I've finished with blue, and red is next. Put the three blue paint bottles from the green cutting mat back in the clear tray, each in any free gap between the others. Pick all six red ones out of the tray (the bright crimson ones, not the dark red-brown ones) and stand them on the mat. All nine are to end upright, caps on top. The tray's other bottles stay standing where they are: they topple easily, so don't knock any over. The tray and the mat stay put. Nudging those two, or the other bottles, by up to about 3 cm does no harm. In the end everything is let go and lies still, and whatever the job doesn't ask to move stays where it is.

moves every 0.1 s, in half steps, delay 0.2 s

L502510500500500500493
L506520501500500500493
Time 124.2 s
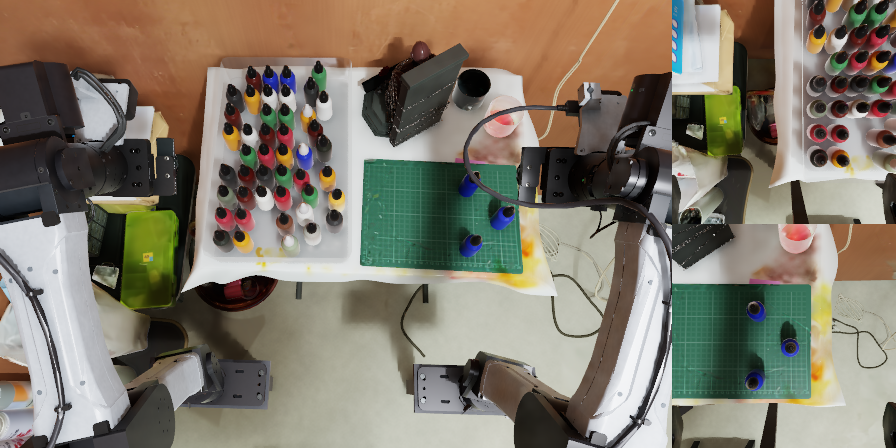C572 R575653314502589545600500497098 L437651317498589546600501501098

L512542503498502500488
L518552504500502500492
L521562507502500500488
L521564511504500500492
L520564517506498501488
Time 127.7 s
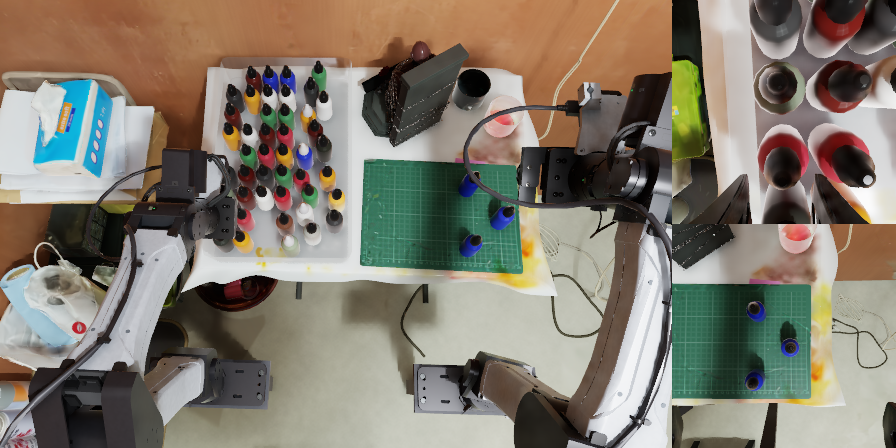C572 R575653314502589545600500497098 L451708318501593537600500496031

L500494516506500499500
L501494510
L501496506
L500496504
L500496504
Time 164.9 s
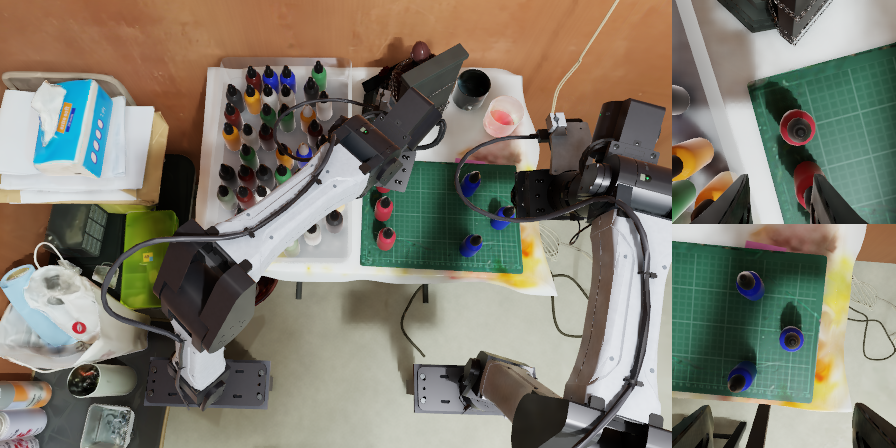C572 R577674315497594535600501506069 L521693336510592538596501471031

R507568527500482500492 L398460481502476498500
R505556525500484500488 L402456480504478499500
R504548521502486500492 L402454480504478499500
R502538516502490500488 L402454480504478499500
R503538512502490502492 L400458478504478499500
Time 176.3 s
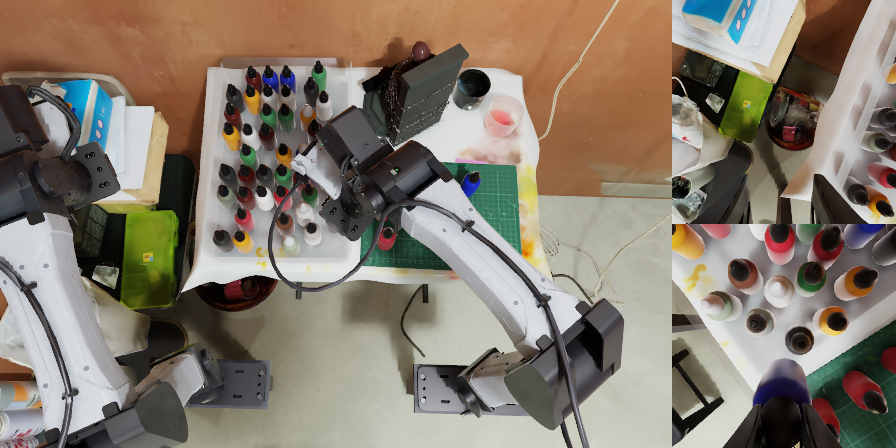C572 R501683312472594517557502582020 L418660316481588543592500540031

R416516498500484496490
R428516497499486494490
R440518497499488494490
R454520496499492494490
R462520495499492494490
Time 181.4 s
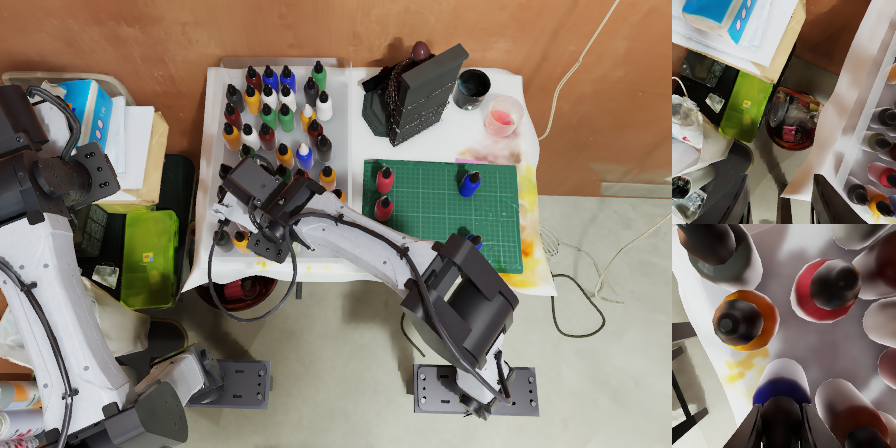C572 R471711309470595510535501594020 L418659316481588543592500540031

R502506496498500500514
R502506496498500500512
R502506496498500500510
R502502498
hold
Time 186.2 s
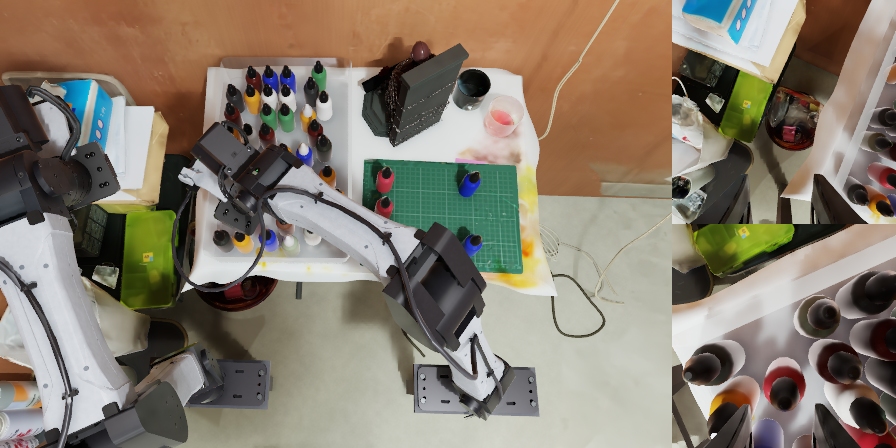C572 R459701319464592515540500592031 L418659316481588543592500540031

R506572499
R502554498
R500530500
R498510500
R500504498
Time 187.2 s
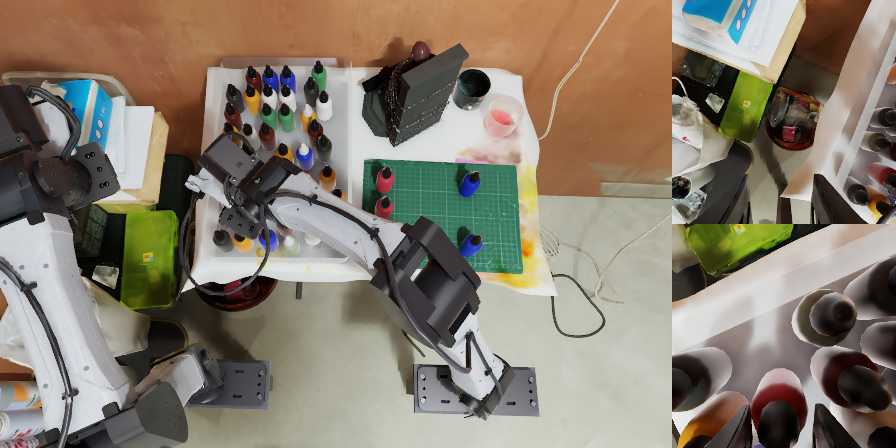C572 R458710320464592516540500591031 L418659316481588543592500540031

R500496500502498502469
R500496500502498502482
R500494498500500502482
R500496498500500502482
R500474498
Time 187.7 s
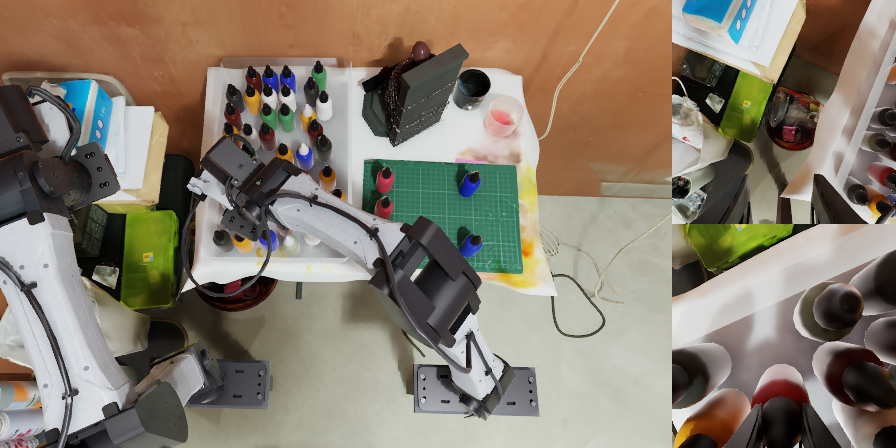C572 R459712320464592515540501592019 L418659316481588543592500540031

R500452498
R500412498
R498374500
R496364501
R502378496
R514416488
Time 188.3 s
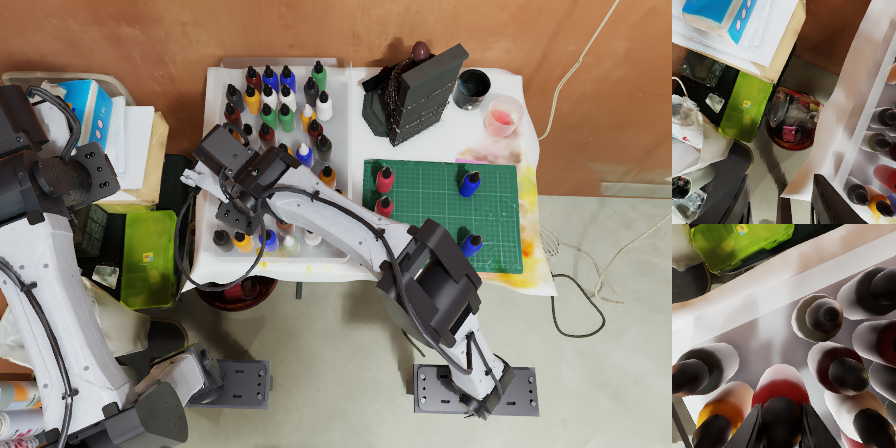C572 R458702321464592515540500592019 L418659316481588543592500540031

R516442486497500496490
R514464488497500496490
R509470491
R505474495
R502480498
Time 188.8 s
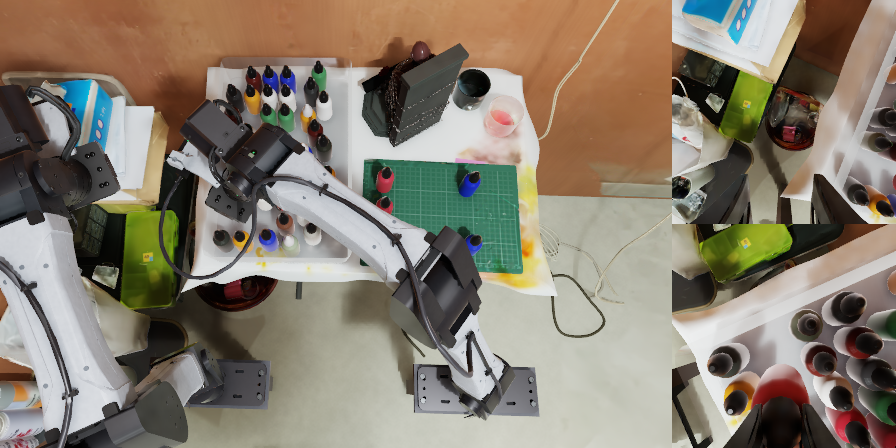C572 R458689320464592515540500592019 L418659316481588543592500540031

R500480498
R498480500
R498480502
R496482501
R498490500
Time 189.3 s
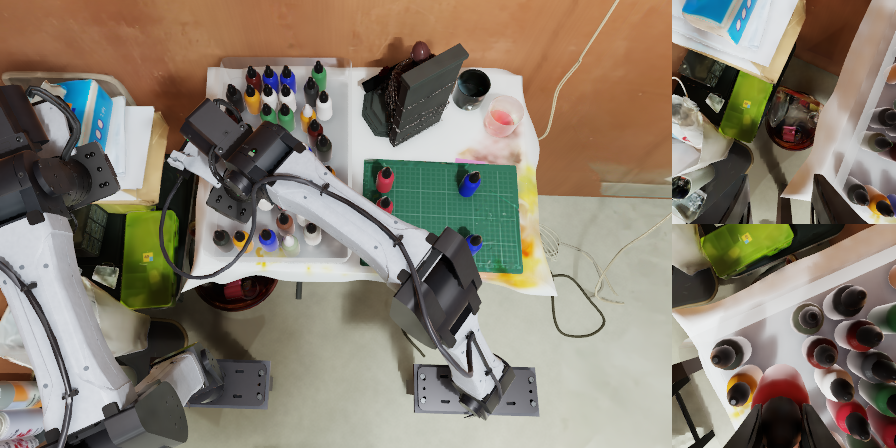C572 R459689320465592515540501592019 L418659316481588543592500540031

hold
hold
hold
hold
R508496499500502500490
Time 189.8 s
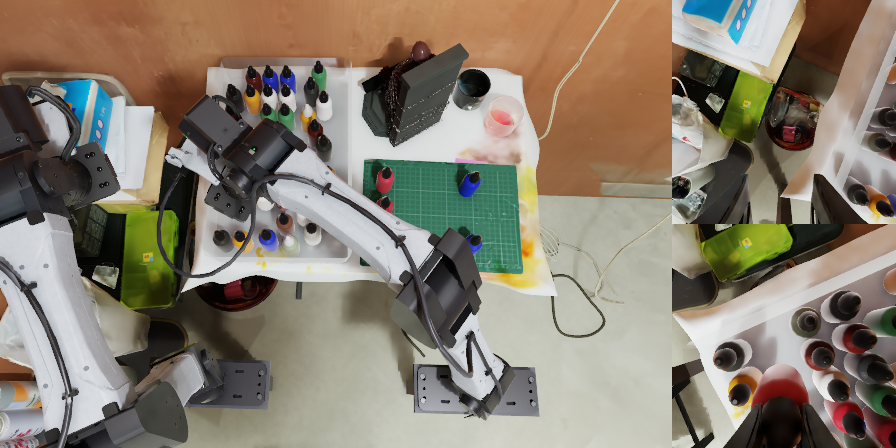C572 R459687320464592515540501592019 L418659316481588543592500540031

R518492498500506500490
R543486495500512500490
R565480492500518500490
R581476494502524502490
R585476498505526505490
R585486500506528503490
R584496502506528503490
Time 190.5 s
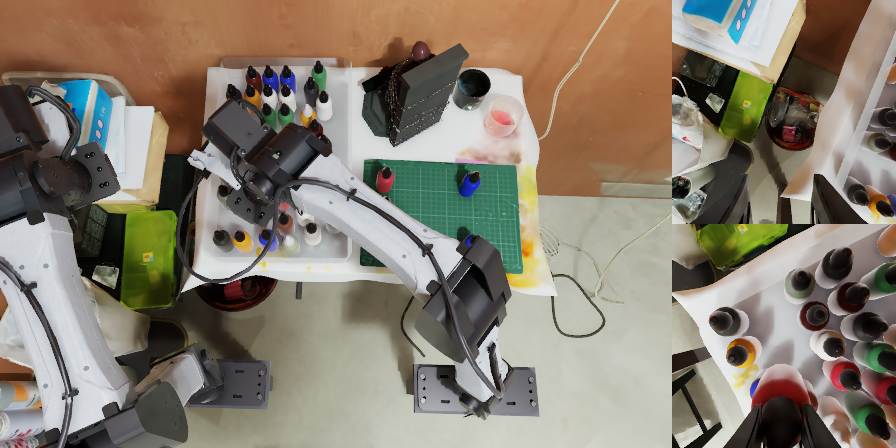C572 R467686317466593515545502590019 L418659316481588543592500540031

R584500504506528503490
R586502503504528502490
R584498502506528503490
R584498502506528501490
R585500500506528501490
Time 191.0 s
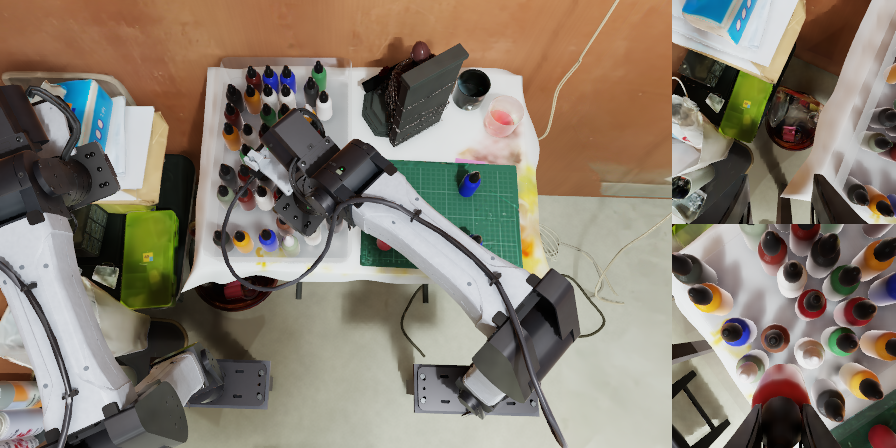C572 R487684315468593521559502581019 L418659316481588543592500540031

R587502501504528500490
R589504499504528500490
R589504497504528499490
R587506497502526498490
R589506495502526498490
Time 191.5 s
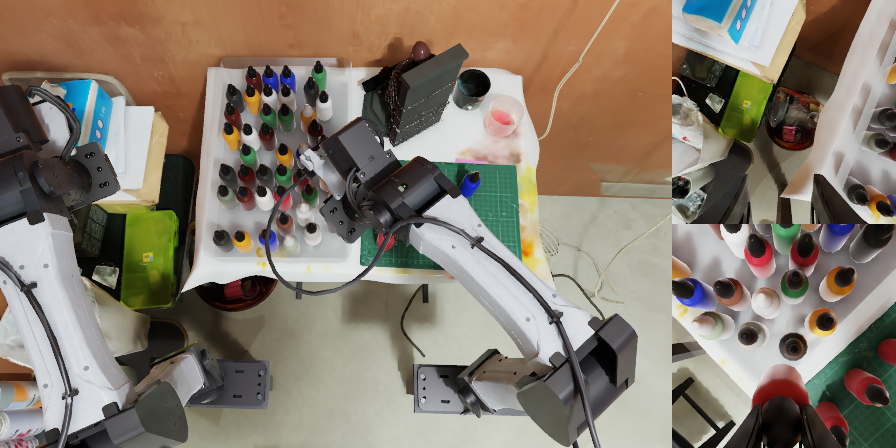C572 R505683313471592527571502570019 L418659316481588543592500540031

R592510493500526498490
R592512489499526496490
R588516487499524496490
R587520484497524496490
R576540485497522496490
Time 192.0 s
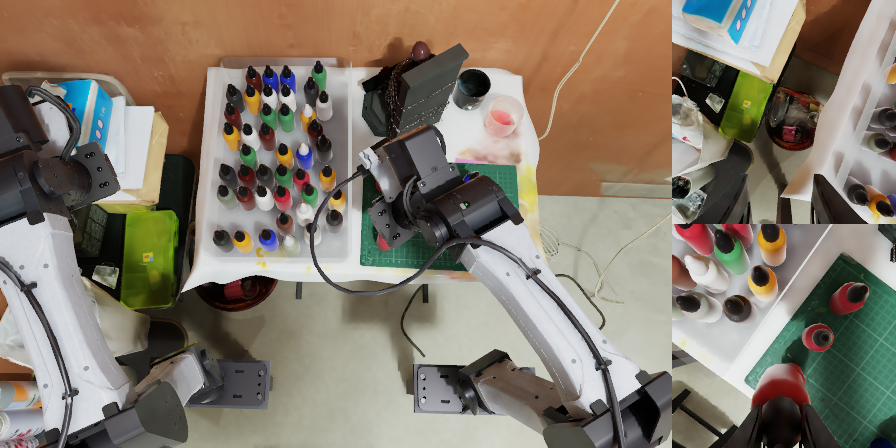C572 R523682312475591534582502557019 L418659316481588543592500540031

R564556488497520496490
R541576493499520496490
R524584501500520498490
R511578509504520499490
R508568517508520499490
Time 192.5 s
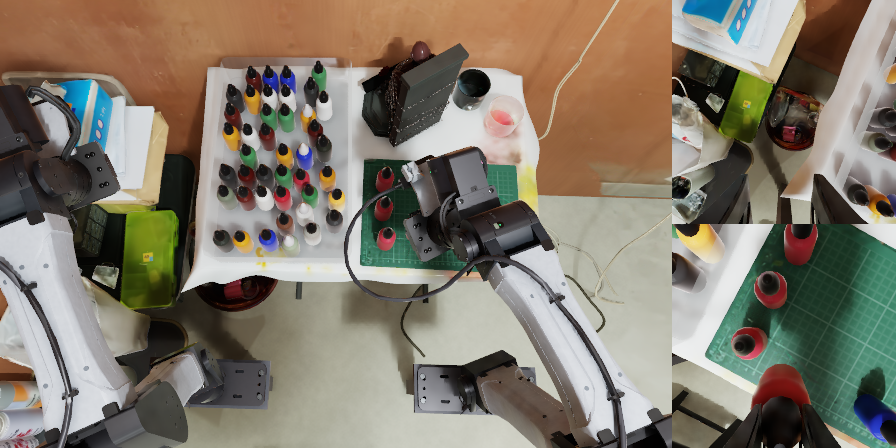C572 R536689309481592534589502545019 L418659316481588543592500540031

R504540521510516499490
R502532520510512501490
R500530518508508501490
R503540510506506499490
R503542506
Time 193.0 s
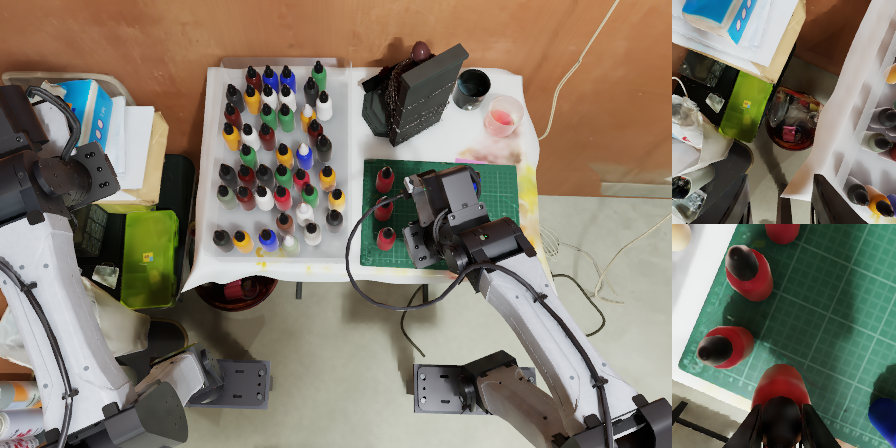C572 R537701309484592535593502537019 L418659316481588543592500540031

R503532508
R503528508
R501528508
R503534504
R504534502
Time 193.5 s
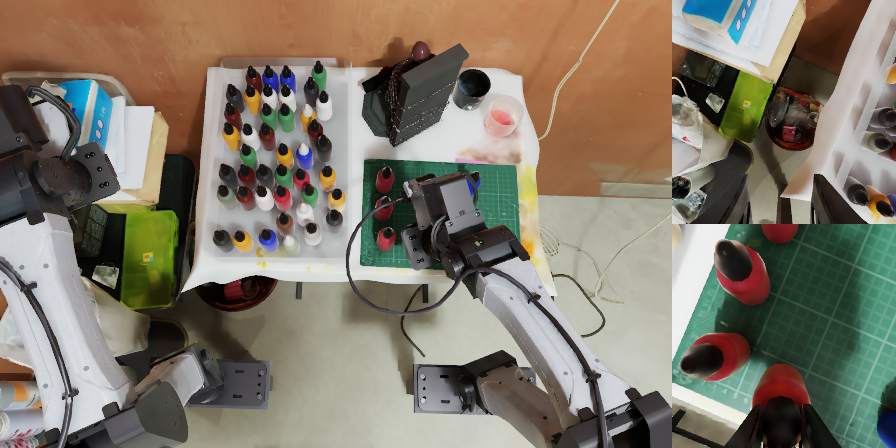C572 R537705309484591537593502536019 L418659316481588543592500540031

R504532502
R504532502
R504526502
R504522502
R504516502
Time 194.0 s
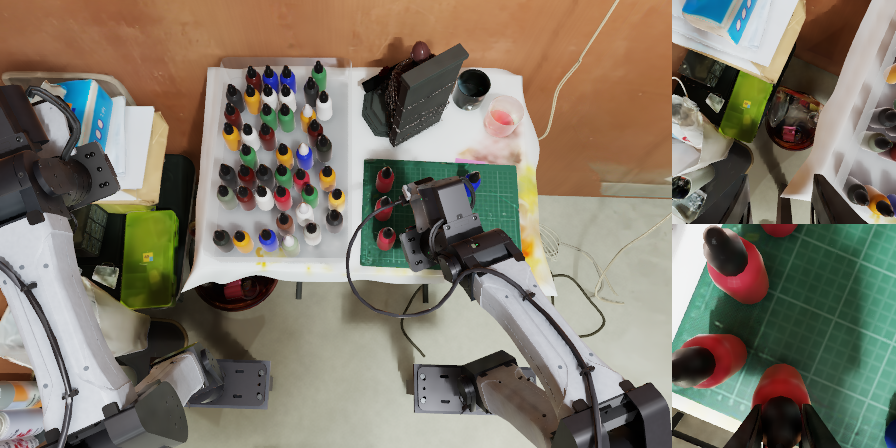C572 R537709309484591538593502536019 L418659316481588543592500540031

R504518502
R504518500499502496521
R504518499499502496521
R504514499499502496518
R504510499
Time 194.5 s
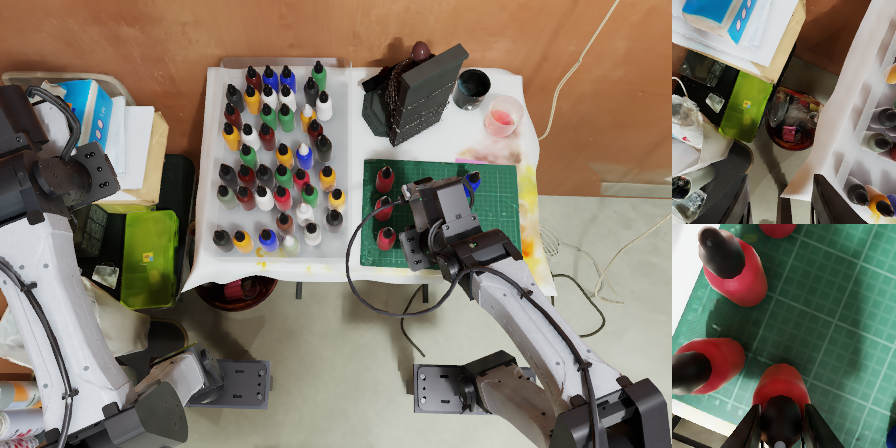C572 R537710310484591538593501536030 L418659316481588543592500540031

R502506498
hold
hold
hold
hold
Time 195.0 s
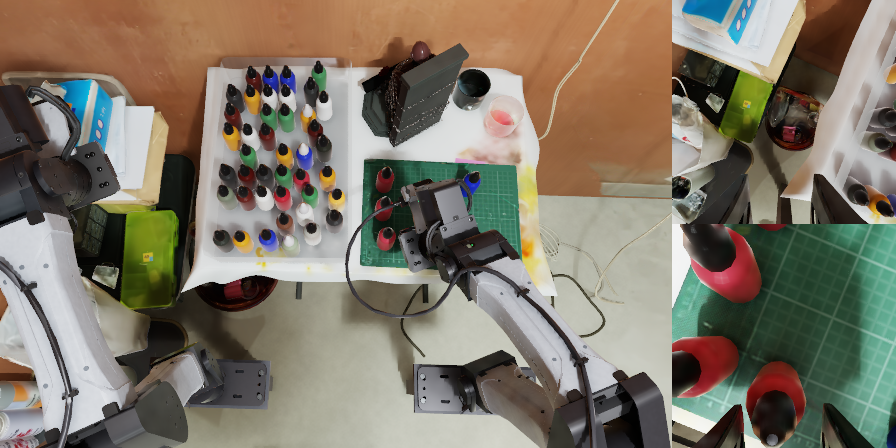C572 R538711310486591538594500535039 L418659316481588543592500540031

hold
R500482500
R500466500
R502426500498506502500
R502386502502512502500
R520388500502520502500
R542414489500524500500
R569468476492524497500
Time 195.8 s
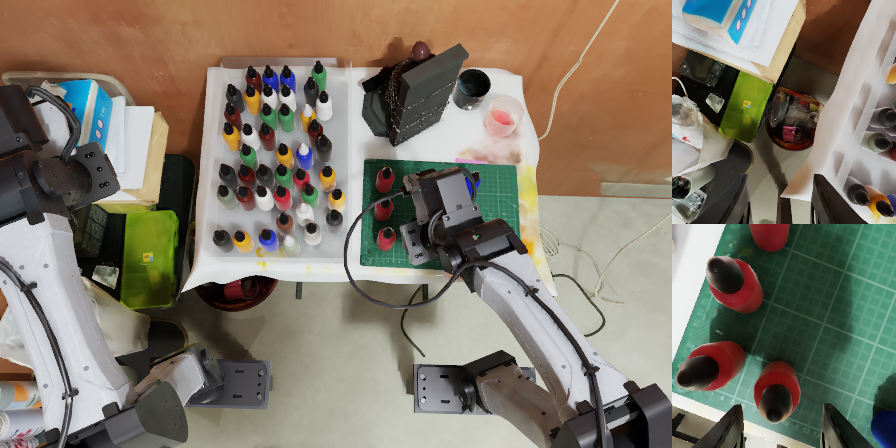C572 R537704311486592538594500533039 L418659316481588543592500540031

R588498476490524497500
R583506482494520497500
R569510482496512500500
R548510484498506500500
R536508488500502502500
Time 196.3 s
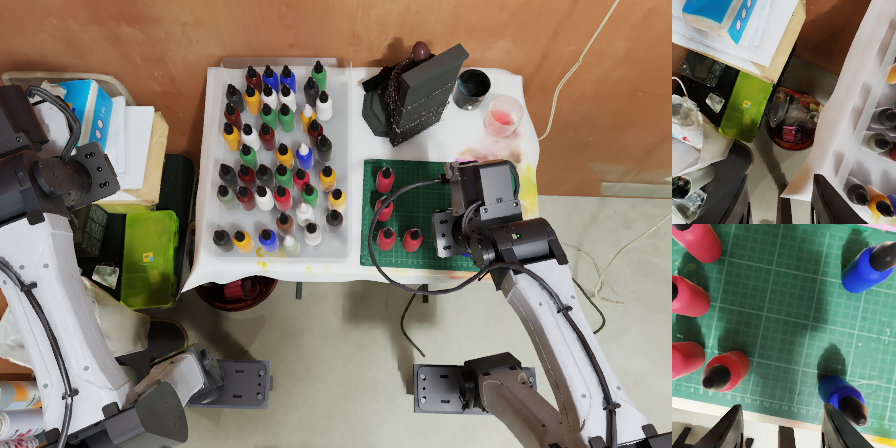C572 R549695311494591540599500516039 L418659316481588543592500540031

R528506489500500502491
R527506493501500504491
R516500498503498504495
R512500499503498504500
R508500501506498503500
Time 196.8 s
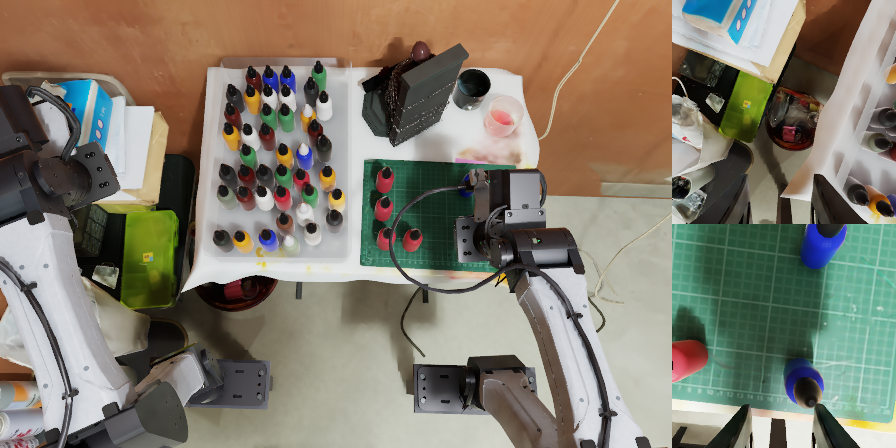C572 R559698308498592538600499508031 L418659316481588543592500540031

R512502501
R508500501
R508498503503500504500
R506500503505500505500
R508506501
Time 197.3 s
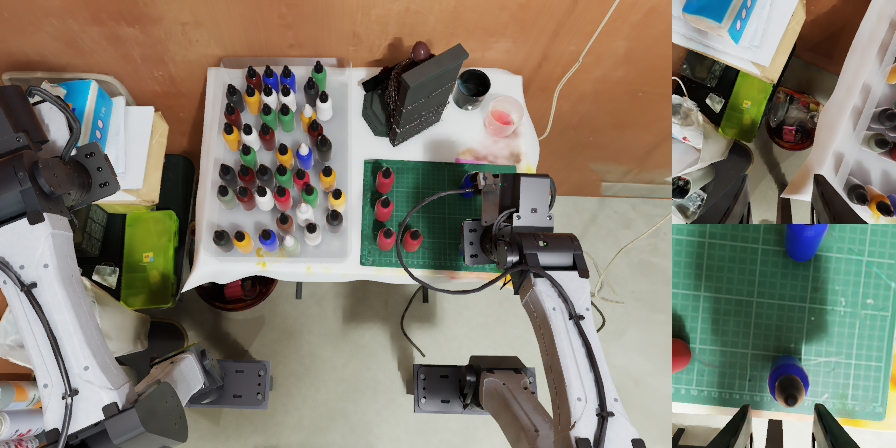C572 R562700308499592538600499507031 L418659316481588543592500540031

R506506501504500502500
hold
R499492506506498503500
R498492504506498503500
R498494504
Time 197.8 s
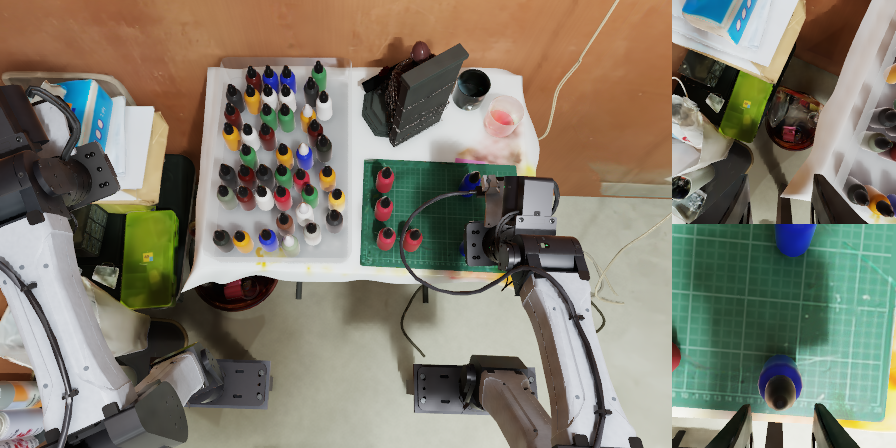C572 R564702307499592538600499505031 L418659316481588543592500540031

R498494502
hold
hold
hold
hold
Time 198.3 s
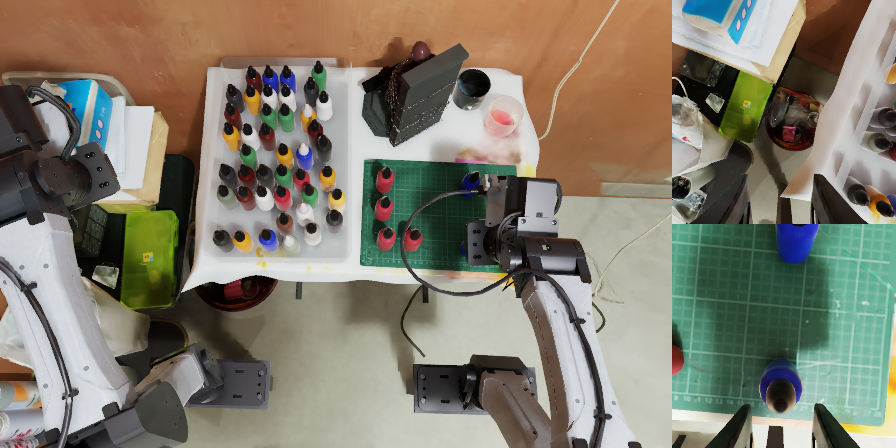C572 R563701308498592540600500506031 L418659316481588543592500540031

hold
hold
R500520500
R500538500
R500552500
R500550504
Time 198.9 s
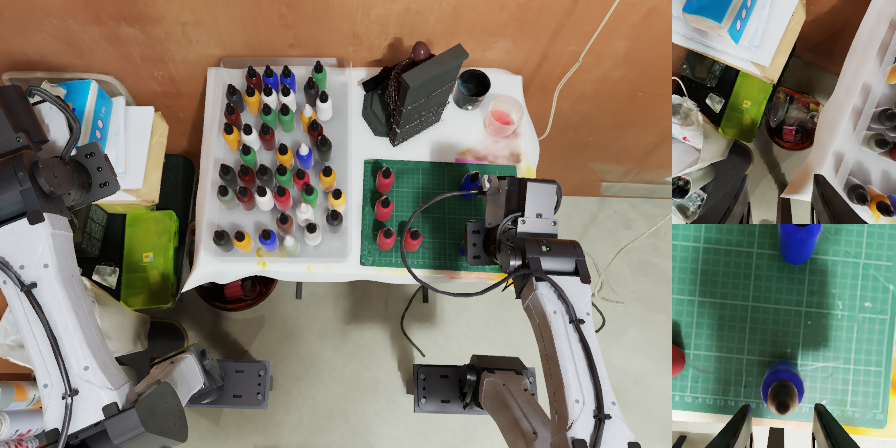C572 R563703308498592540600500506031 L418659316481588543592500540031

R501530510
R501514512
R501502512
R501502508
R500504504
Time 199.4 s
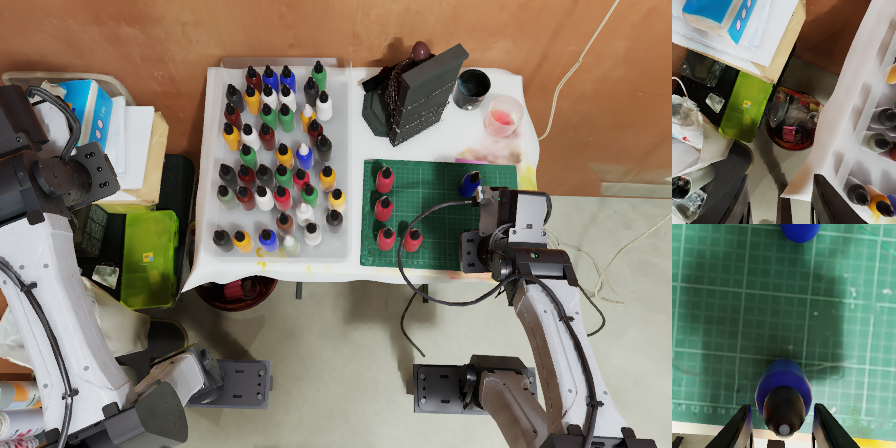C572 R563710307498592540600500506031 L418659316481588543592500540031

R500506502
hold
hold
R500500500498500500470
R500500498498500500470
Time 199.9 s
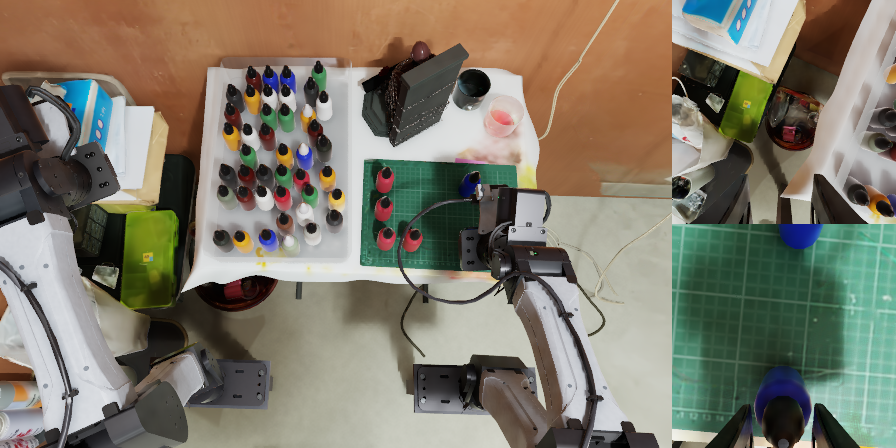C572 R563710308498591540600500506031 L418659316481588543592500540031

R500500498498500500484
R500500498498500500484
R500500498498500500484
R500482498
R500464498
R500440500
R500424502
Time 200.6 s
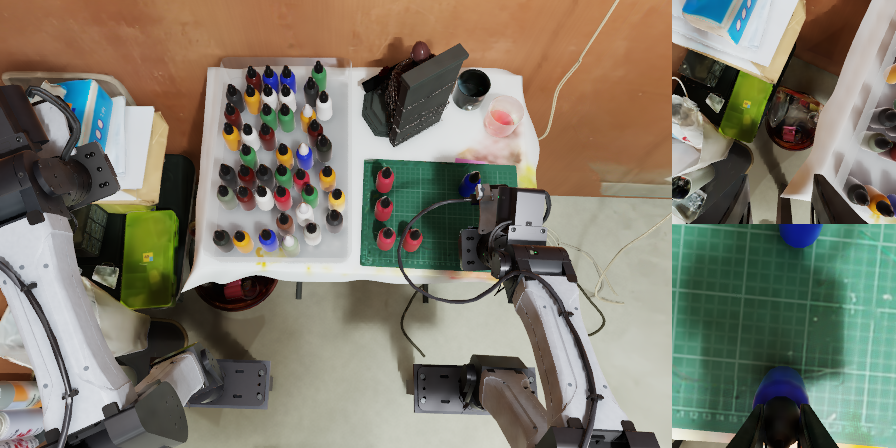C572 R563710308498592539600500506018 L418659316481588543592500540031

R500432500
R501448494
R501466488
R501476490
R500480496
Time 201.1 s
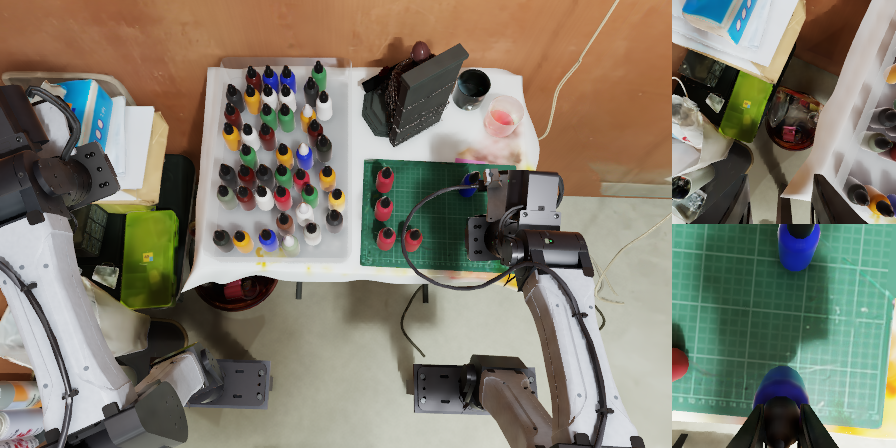C572 R563699309497592539600500506018 L418659316481588543592500540031

R500480500
R500480502506500501490
R501480504508500499490
R501480504508500499490
R499482506506500501490
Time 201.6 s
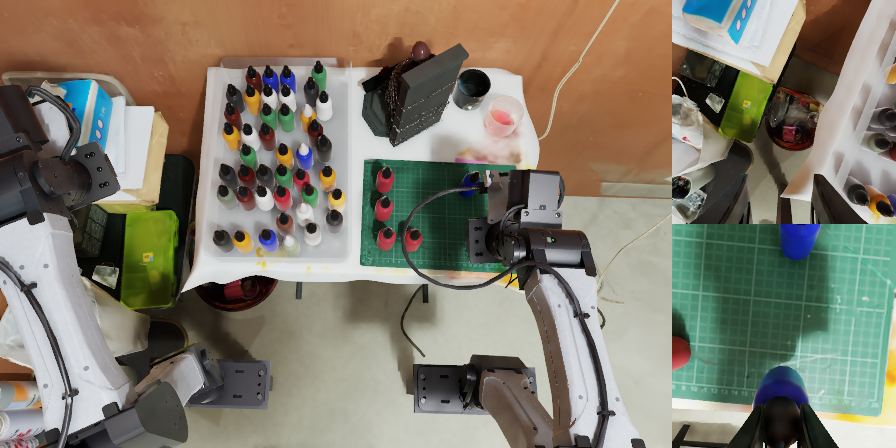C572 R563699307497593537600500506018 L418659316481588543592500540031

R500490504
hold
hold
hold
hold
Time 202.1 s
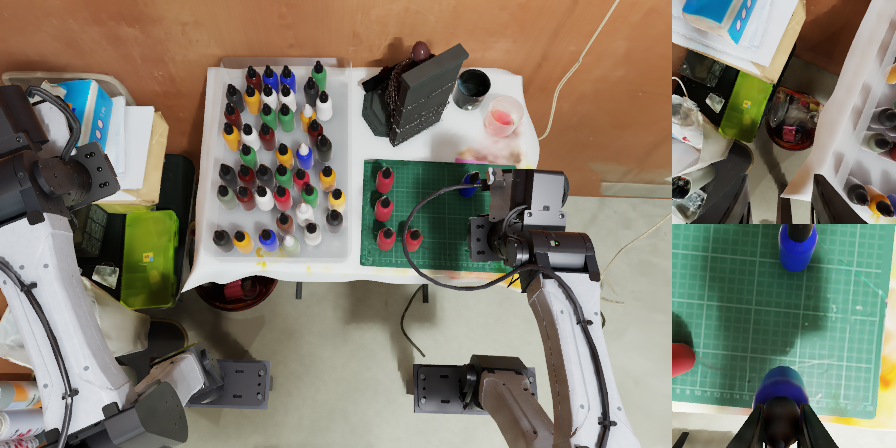C572 R563696308498592540600500506018 L418659316481588543592500540031

R488490501500496500490
R478478501500492500490
R451446506500484500490
R426422511500478500490
R412422509498476500490
R413440503494478497490
R422476498492482497490
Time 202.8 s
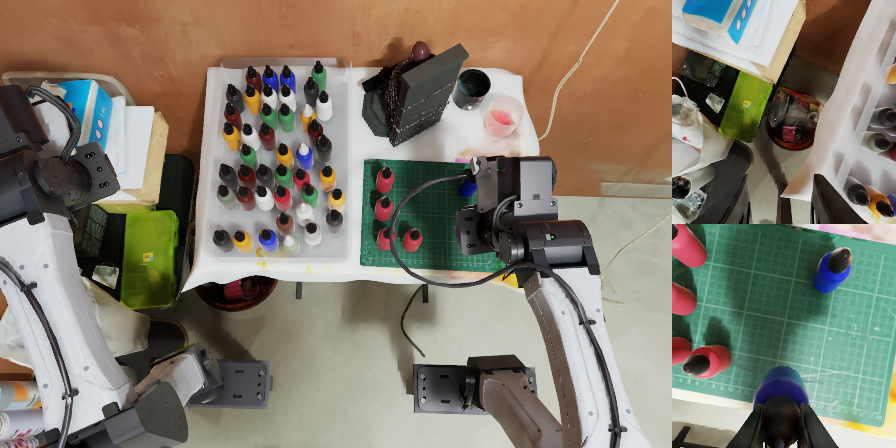C572 R554686311492590542598501518018 L418659316481588543592500540031

R426496499493486495490
R427508503495488495490
R424504509497488496490
R423500517500490496490
R421498521502490496490
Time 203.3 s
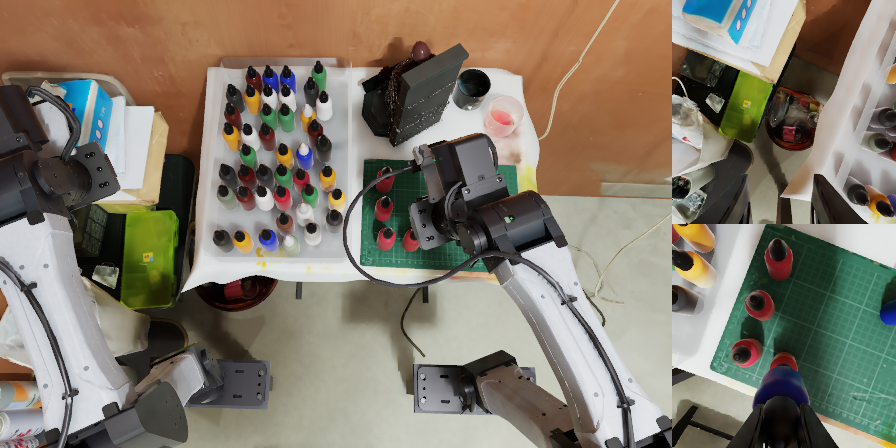C572 R535681311484592537594502535018 L418659316481588543592500540031

R421498522504488497490
R418498524504488499490
R416498526506488499490
R414498526506486499490
R412498524506486499490
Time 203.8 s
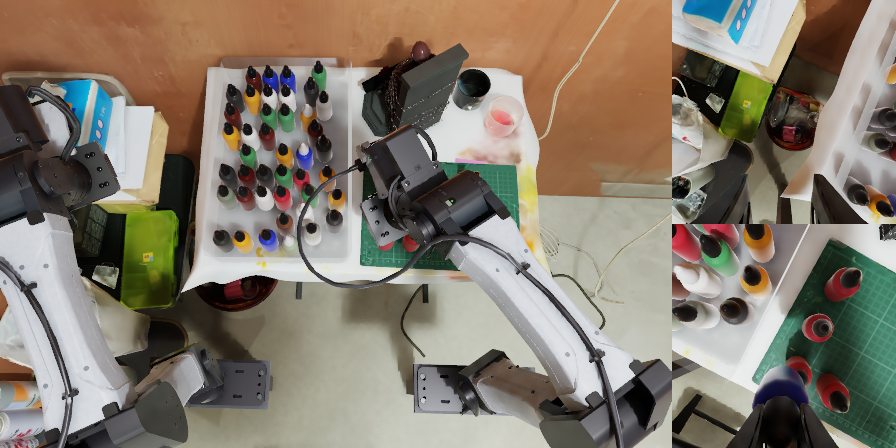C572 R518681312481593532588502547018 L418659316481588543592500540031

R412498524506486499490
R412498524506486499490
R412500524506484499490
R412500524506484499490
R411502521506484499490
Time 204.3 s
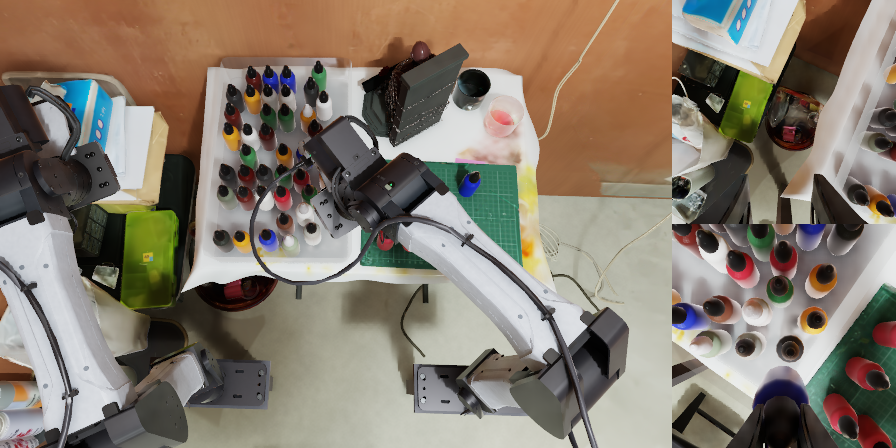C572 R500681315476592530582502558018 L418659316481588543592500540031

R411502519506482499490
R411504517504480499490
R414506514504480497490
R416508510502480496490
R431512504500482496490
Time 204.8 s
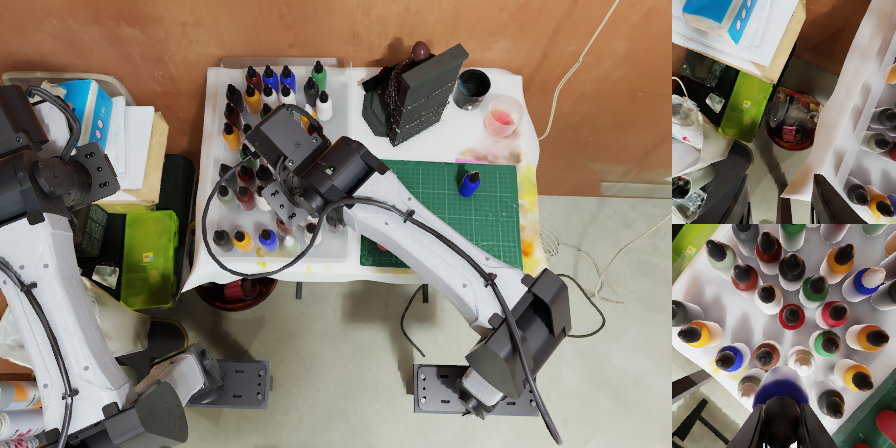C572 R482680319472591529575502567018 L418659316481588543592500540031

R443512503499484494490
R458514501499486494490
R460514499499488496490
R466520496499488496490
R468526496499488496490
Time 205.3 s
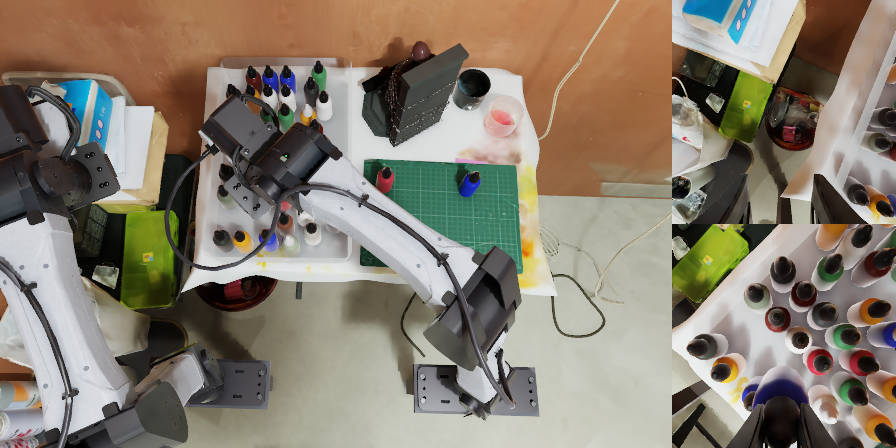C572 R470679321469591528568501573018 L418659316481588543592500540031

R476524497499490496490
R480528496499490496490
R480526496499492496490
R480528498500492498490
R480528498500492498490
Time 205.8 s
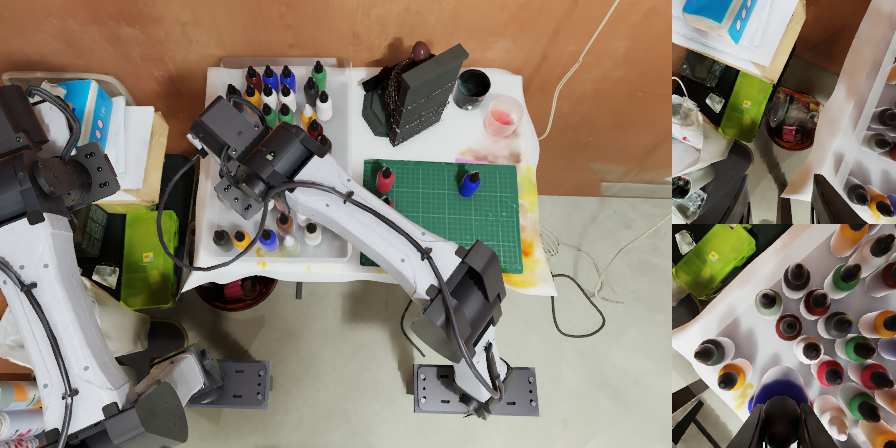C572 R466681321469592526565501576018 L418659316481588543592500540031

R478530499500492498490
R480534500500492498490
R482536498498492498490
R484532496498494498490
R486528496
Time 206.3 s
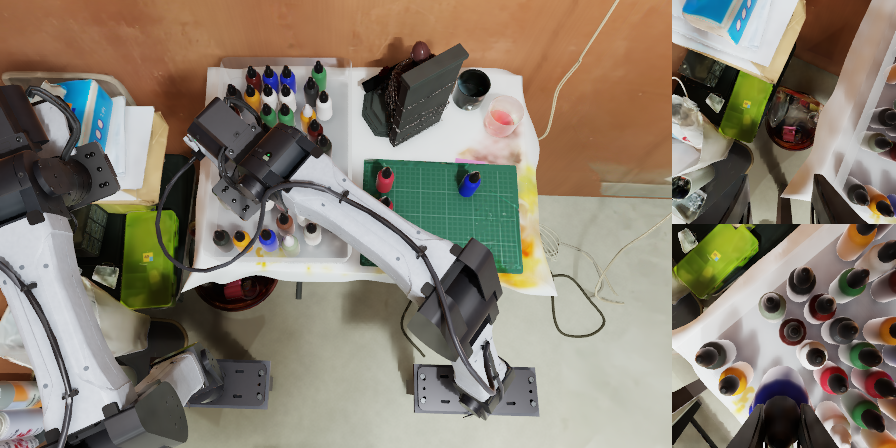C572 R465683322468591525563500578018 L418659316481588543592500540031

R488528497
R488530497
R488528497
R491524495
R495516495
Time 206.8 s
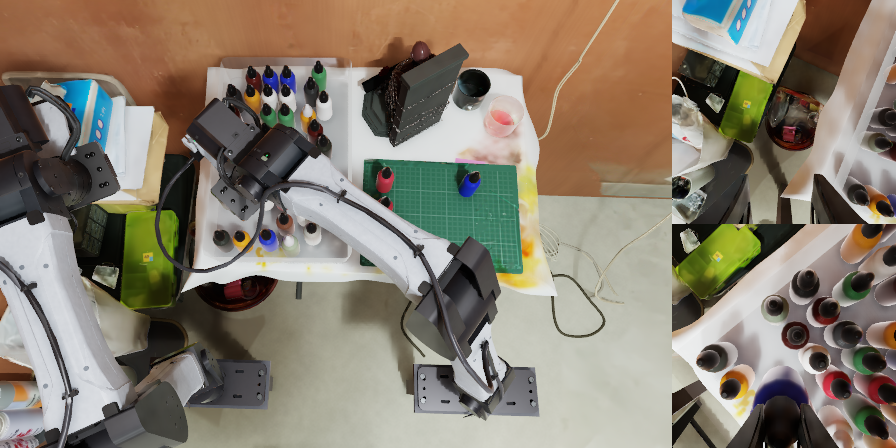C572 R464684322468591525562501578018 L418659316481588543592500540031

R498504500
hold
hold
hold
R500520498
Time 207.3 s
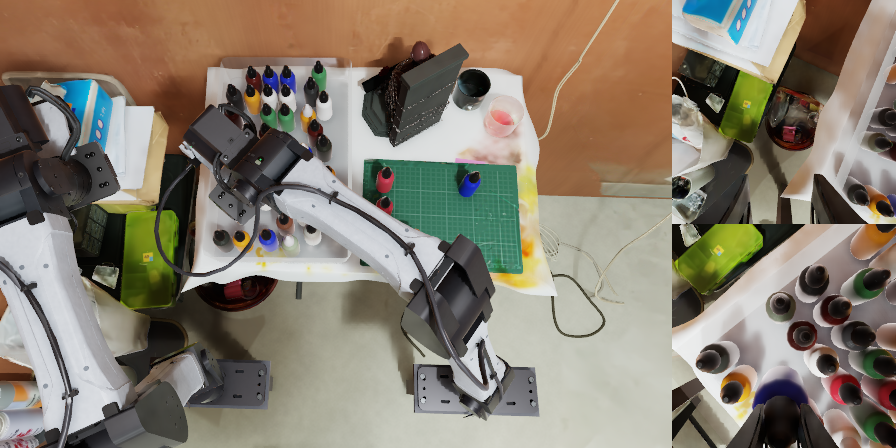C572 R463687321469592524561500579018 L418659316481588543592500540031

R501540494
R501568494
R497562496
R490534503507500507490
R485520508509500511490
R487514510509502511490
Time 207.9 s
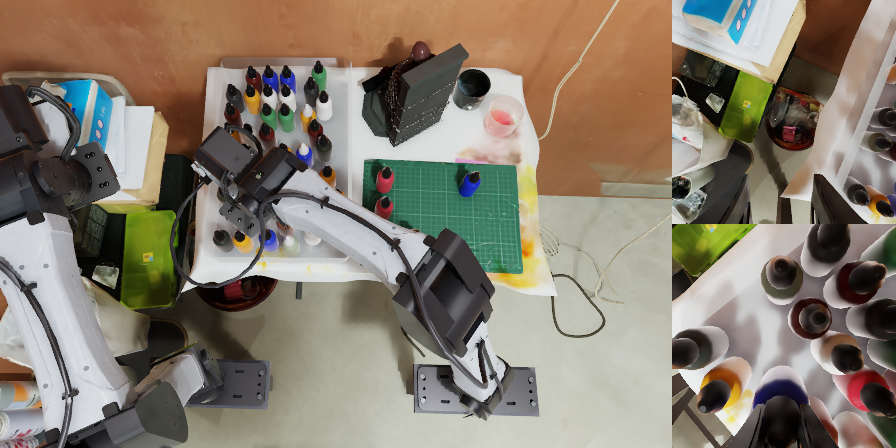C572 R465701319473594520561500579018 L418659316481588543592500540031

R491516507507502509490
R493510505505502507490
R491504507505502507490
R493502505505502505490
R496506503
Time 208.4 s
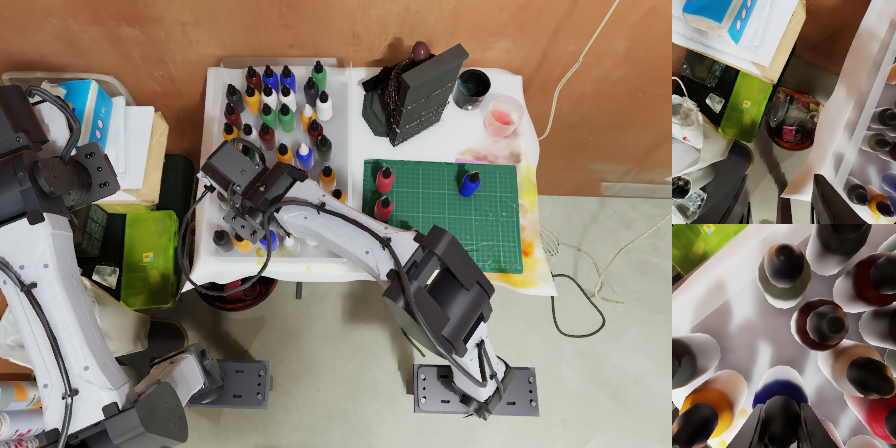C572 R464708319471593522561500580018 L418659316481588543592500540031

R500510502
R500512502
R500512502
R500508502
R500504500
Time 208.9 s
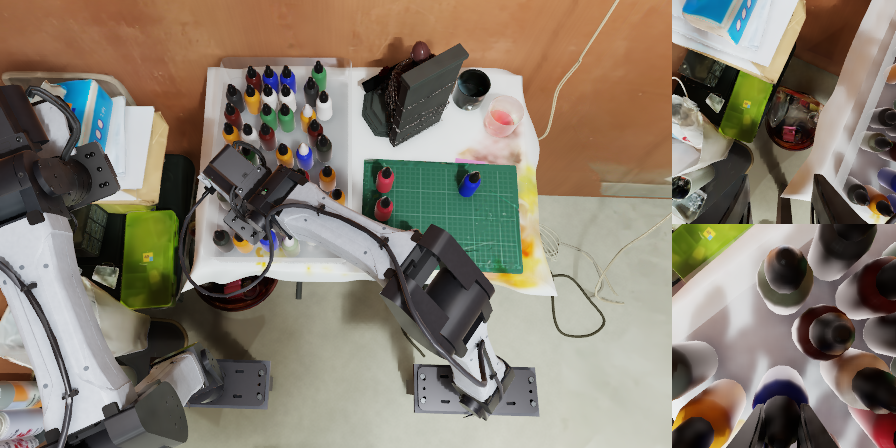C572 R463710320469592523561500580018 L418659316481588543592500540031

R500504500
R502504500
R502504498500502500514
R502504498500502500514
R502504498500502498512
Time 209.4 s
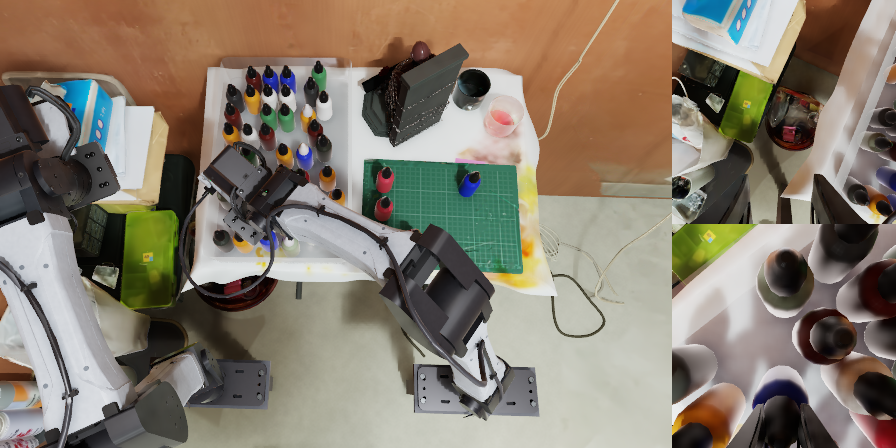C572 R463710320468592524561500580018 L418659316481588543592500540031

hold
hold
hold
R504498502
R504498502
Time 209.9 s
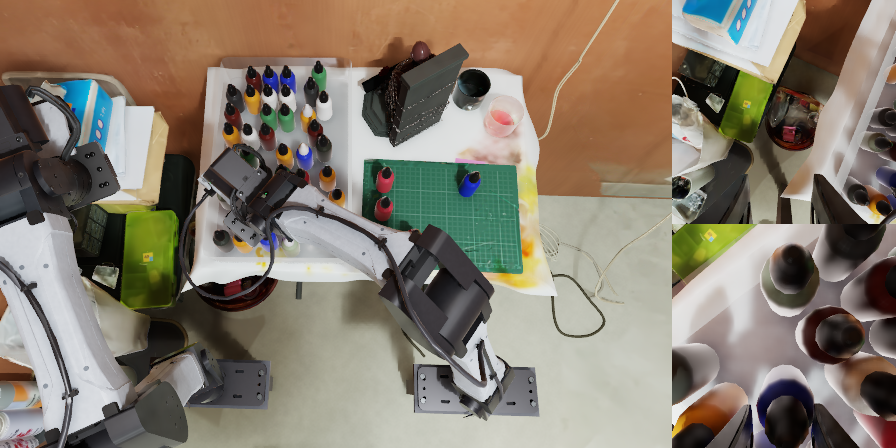C572 R463711319468592524560501580030 L418659316481588543592500540031

hold
hold
hold
hold
hold
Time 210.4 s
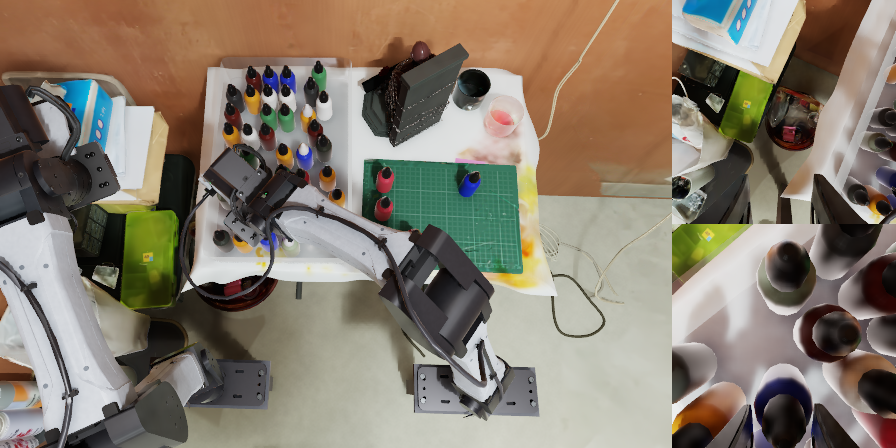C572 R463711319469592524561500579030 L418659316481588543592500540031

R498480502
R498464502
R499428506498504500500
R505402507498508498500
R521414513495514495500
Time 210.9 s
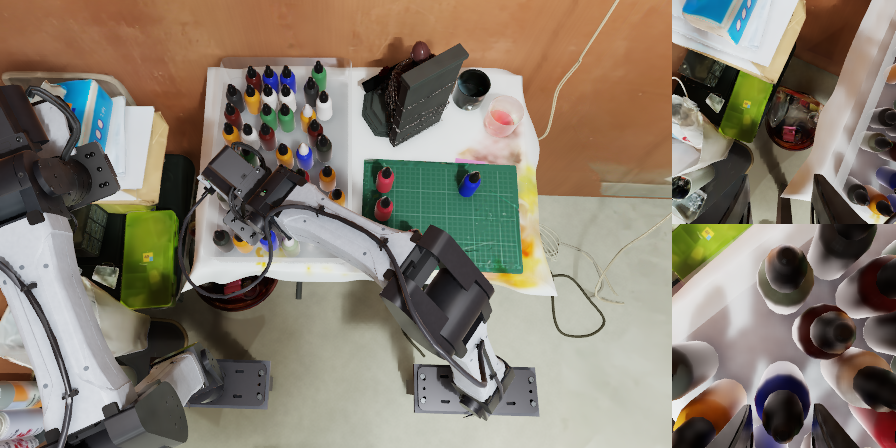C572 R463709320469592524561500579030 L418659316481588543592500540031

R542446517493518491500
R559492515490516487500
R562512522490514487500
R553516525493512491500
R541516523495510495500
